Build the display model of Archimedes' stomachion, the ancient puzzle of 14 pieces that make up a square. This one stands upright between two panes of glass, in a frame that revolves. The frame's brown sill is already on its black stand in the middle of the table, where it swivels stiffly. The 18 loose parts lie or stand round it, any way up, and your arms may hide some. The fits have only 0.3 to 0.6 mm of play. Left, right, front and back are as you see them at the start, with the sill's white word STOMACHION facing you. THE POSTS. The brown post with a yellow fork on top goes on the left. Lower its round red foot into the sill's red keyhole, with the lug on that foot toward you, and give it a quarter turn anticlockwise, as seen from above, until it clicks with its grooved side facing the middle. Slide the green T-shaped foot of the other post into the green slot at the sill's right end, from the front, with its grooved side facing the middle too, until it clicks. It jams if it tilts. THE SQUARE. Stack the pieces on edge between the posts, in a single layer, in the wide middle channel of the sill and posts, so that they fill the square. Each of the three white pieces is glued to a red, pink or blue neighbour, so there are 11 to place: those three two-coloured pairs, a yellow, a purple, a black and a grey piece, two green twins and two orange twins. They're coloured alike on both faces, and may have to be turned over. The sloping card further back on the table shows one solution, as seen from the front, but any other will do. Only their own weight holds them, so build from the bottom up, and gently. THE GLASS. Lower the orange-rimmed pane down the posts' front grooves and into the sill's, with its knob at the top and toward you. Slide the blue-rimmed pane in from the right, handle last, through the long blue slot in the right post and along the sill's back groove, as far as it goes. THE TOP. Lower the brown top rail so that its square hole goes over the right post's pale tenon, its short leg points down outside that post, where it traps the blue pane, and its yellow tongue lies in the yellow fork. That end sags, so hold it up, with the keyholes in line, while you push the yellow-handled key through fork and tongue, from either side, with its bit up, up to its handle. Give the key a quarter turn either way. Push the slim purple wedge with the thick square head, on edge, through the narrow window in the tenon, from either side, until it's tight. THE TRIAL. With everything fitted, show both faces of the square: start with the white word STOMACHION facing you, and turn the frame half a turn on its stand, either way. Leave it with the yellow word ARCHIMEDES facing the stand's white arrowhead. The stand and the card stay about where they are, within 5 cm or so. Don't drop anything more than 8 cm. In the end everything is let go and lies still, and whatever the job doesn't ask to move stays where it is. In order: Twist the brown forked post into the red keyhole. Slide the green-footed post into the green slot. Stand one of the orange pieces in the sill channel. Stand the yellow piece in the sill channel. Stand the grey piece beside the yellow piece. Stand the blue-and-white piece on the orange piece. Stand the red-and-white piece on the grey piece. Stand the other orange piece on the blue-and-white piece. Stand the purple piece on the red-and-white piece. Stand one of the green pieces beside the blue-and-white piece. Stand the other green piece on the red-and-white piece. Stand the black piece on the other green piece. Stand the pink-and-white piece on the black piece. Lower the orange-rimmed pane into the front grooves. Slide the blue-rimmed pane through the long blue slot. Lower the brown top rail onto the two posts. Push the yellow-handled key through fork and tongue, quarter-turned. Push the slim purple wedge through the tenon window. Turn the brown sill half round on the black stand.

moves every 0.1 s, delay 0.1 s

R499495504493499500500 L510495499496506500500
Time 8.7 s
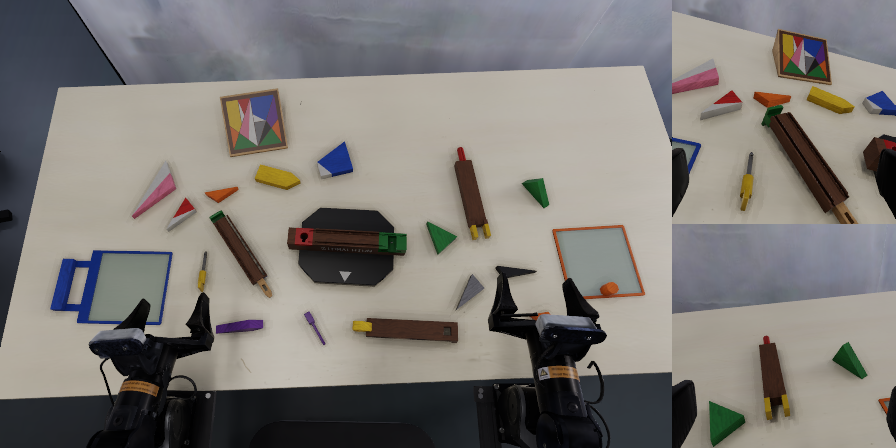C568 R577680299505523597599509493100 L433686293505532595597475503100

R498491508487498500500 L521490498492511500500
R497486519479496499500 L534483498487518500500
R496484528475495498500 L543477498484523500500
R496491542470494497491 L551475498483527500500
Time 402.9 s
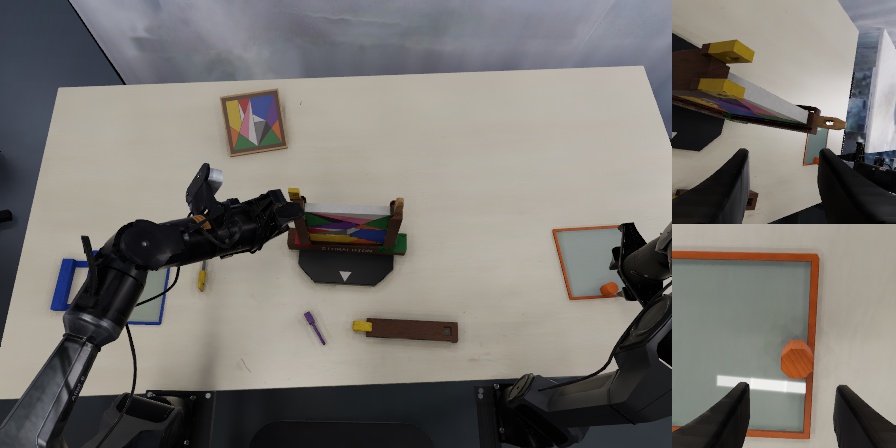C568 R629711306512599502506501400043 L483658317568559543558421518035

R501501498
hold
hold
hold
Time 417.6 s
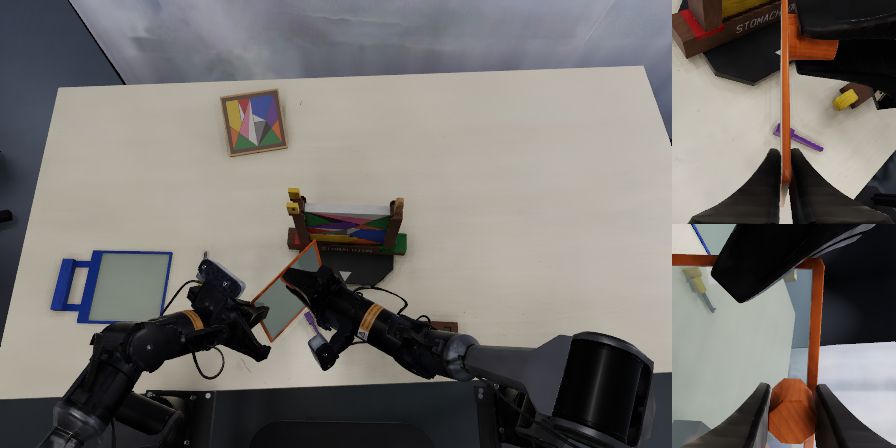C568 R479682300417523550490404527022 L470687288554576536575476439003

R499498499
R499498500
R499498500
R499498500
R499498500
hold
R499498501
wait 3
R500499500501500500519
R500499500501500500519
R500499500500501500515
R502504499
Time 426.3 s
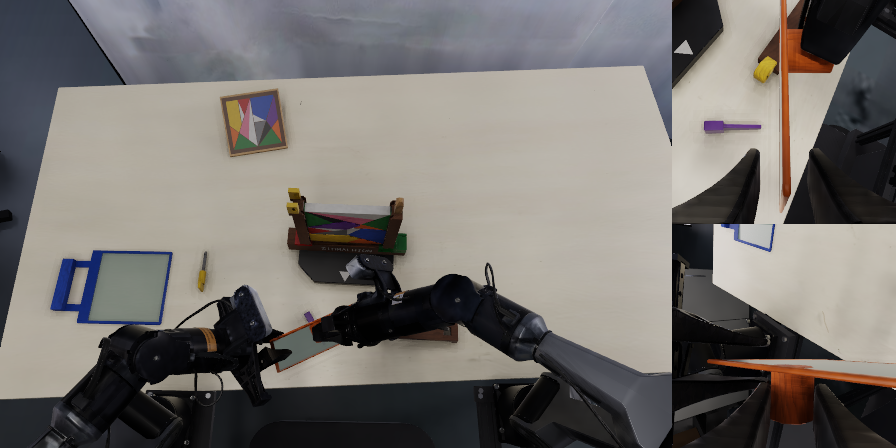C568 R493680278422562491561578513022 L478685274563576515543481412024

L498502501
L498503501
L498503501
L493497499
L488490498
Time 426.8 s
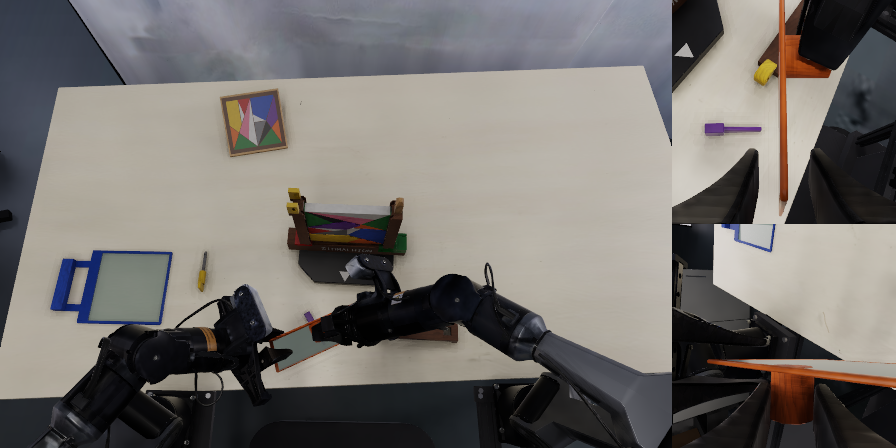C568 R492680278422562492561578513022 L478684274563576515543482412025

L489483500497497499500
L493479501495495498500
L500475506492490494500
L507471511489485491500
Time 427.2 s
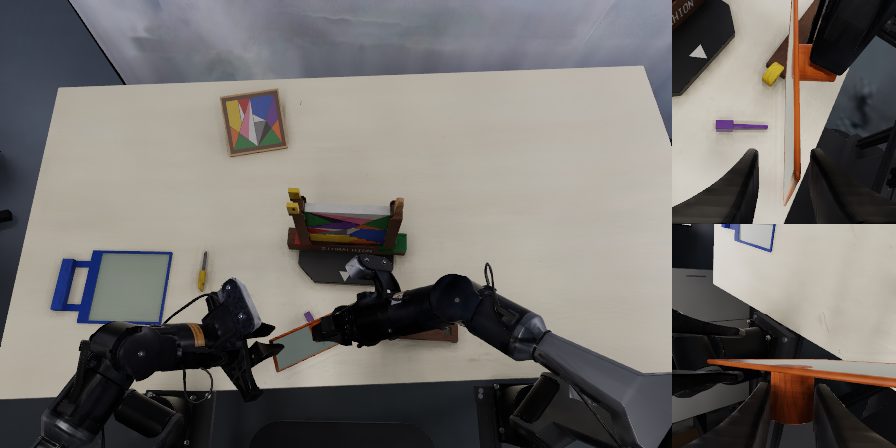C568 R492680278422562492561578513022 L476679276563575517547480414025

L513466516485480487500
L517462520482477484500
L519464525479475481500
L520467529477474480500
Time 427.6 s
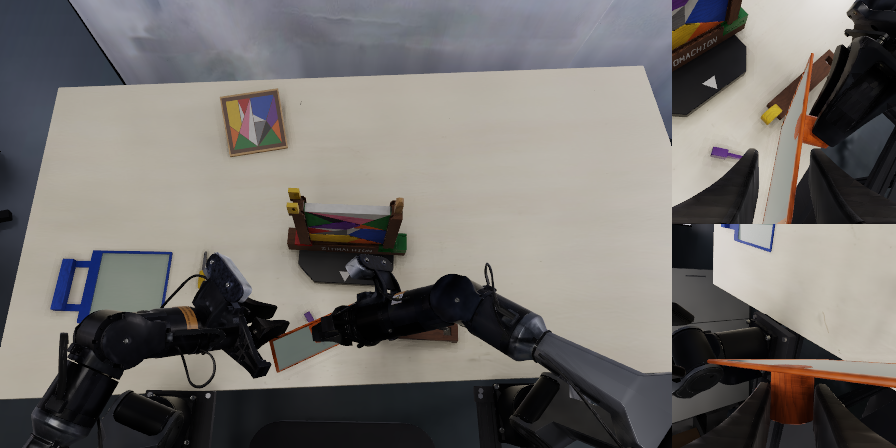C568 R492680278422562492561578513022 L479668283569568524560464429025

L520473533476474479500
L519477537476473479500
L515485540476473479500
L513490541476473480500
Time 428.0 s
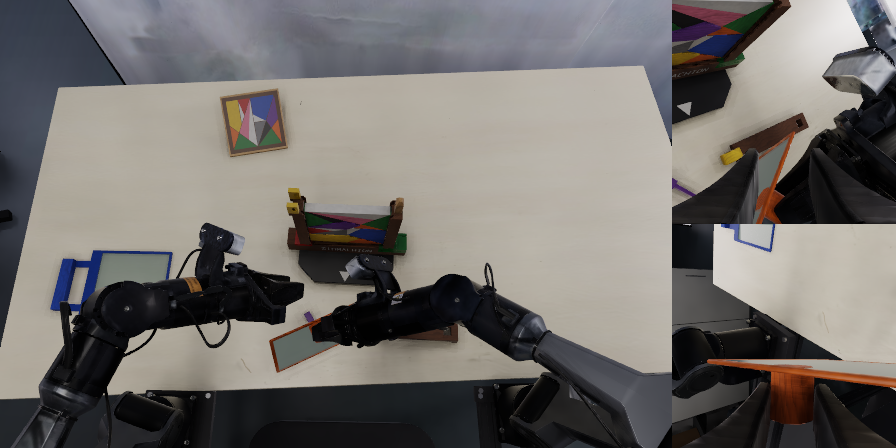C568 R492680278422562492561578513022 L485659293576558529565436459025

L509496539478476482500
L506499536480478484500
L503500530484482487500
L502501525487485490500
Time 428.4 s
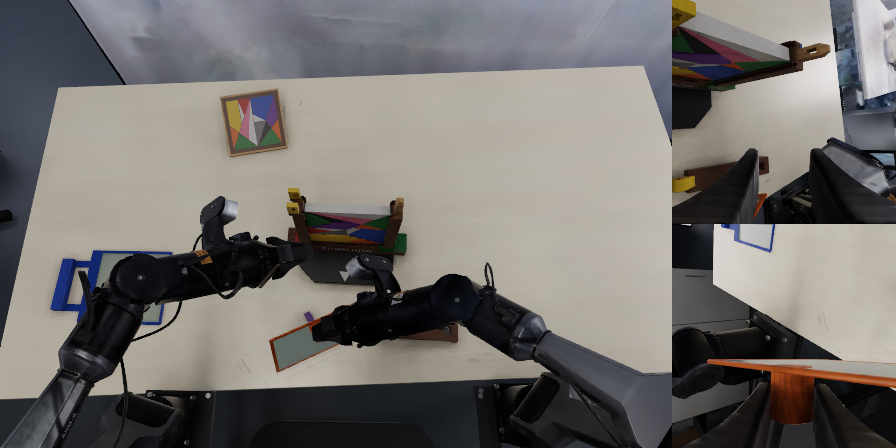C568 R492680278422562492561578513022 L487659305578552536558419492025

R502484504502502504490 L501501516492491494500
R504469509503503507490 L500500509495495496500
R507451513505504511490 L501499504498498498500
R508439514506504513490 L501499503
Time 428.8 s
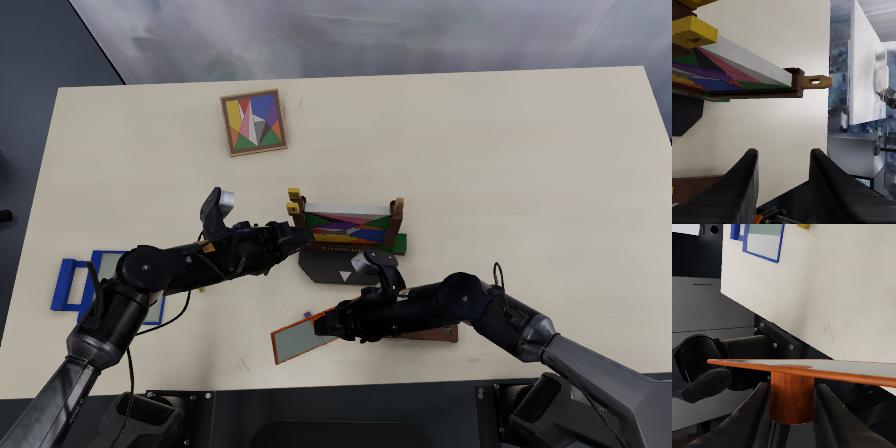C568 R494675281419559496558581513022 L488659309577550540553415504025

R512431510508504515490 L500500503
R516428507509504515490 L501500502
R521427501510504514490
R524427497511504513490
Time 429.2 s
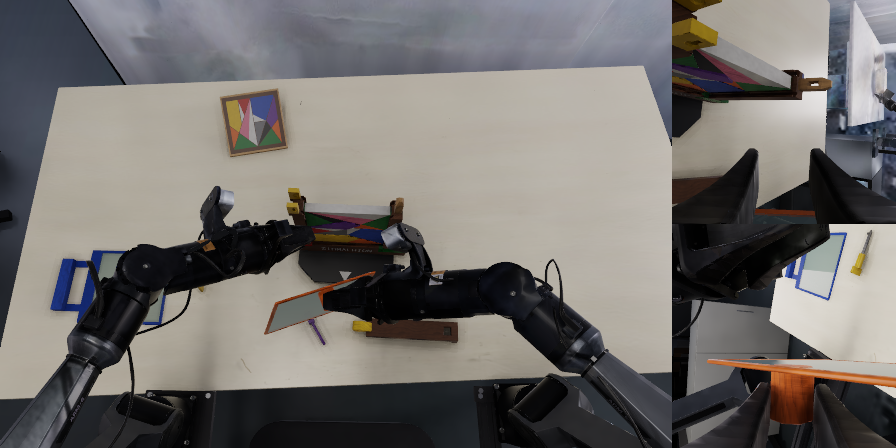C568 R498654286411544506545588517022 L488659310577550540553415505025

R529430490513505511490
R533433486514506509490
R539462492510511499490
R544490500505516490490
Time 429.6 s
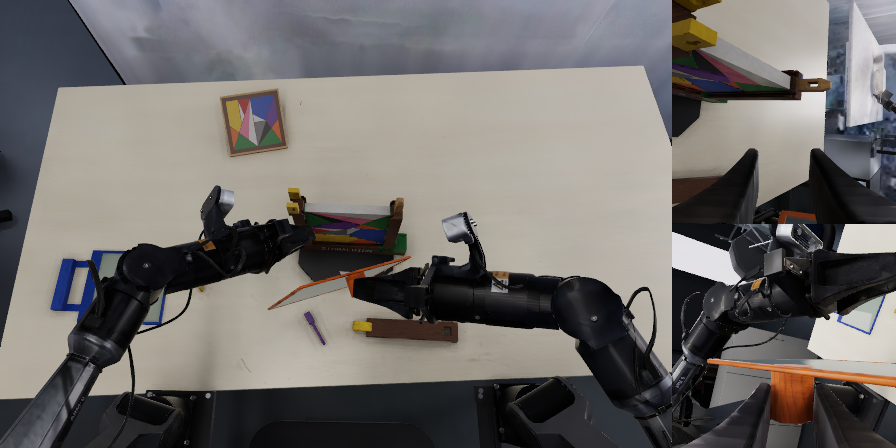C568 R507632284406531517534590527022 L488659310577550540552415505025

R538526516496518482490
R530548528490517479490
R518547544487516478490
R510540557486517478490
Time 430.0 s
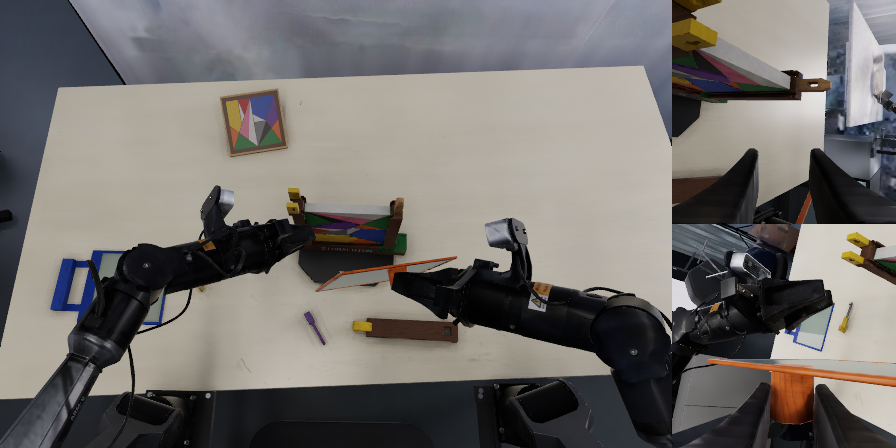C568 R519637288417546532553583518022 L488659310577550540552415505025

R493517566490515484490
R479495568496513489490
R470484560500510494490
R467483552501509497490
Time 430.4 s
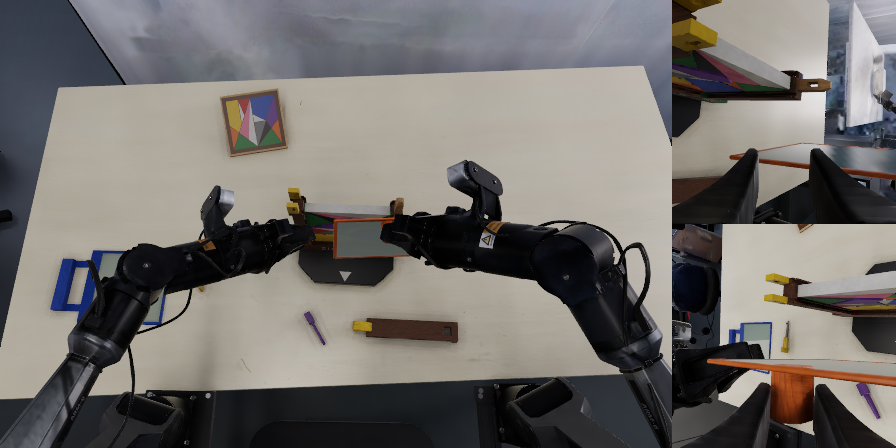C568 R516645308433565535570572499022 L488659310577550540552415505025

R470486540502507499490
R474490533502506500490
R484493521502504500490
R491495513502503500490
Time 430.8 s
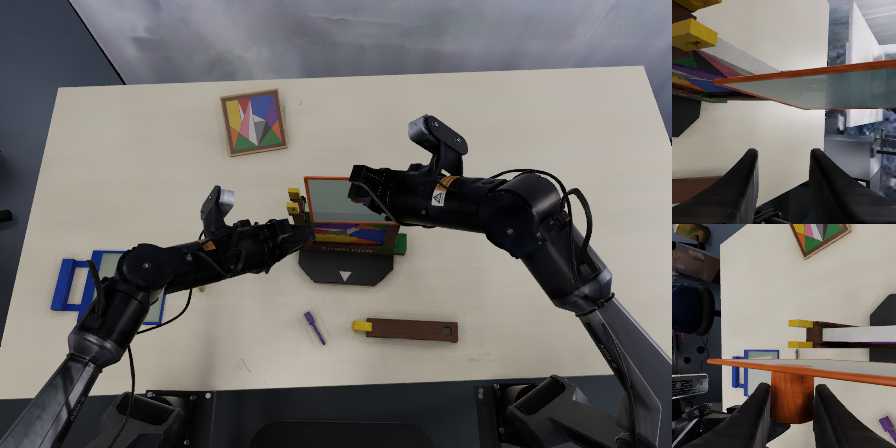C568 R506642319437567539571570495022 L488659310577550540552415505025

R496496507503502500490
R498496506
R498496506
R498496505
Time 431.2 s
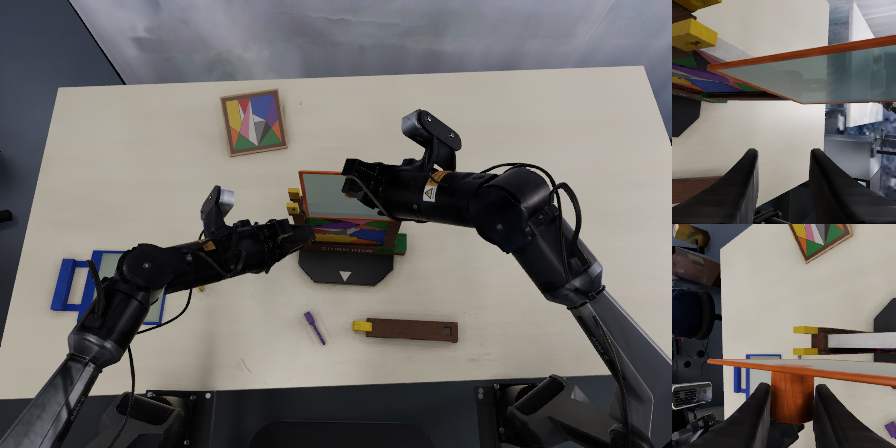C568 R505641320437567540571570494022 L488659310577550540552415505025

R498497504
R499498503
R500499502
hold
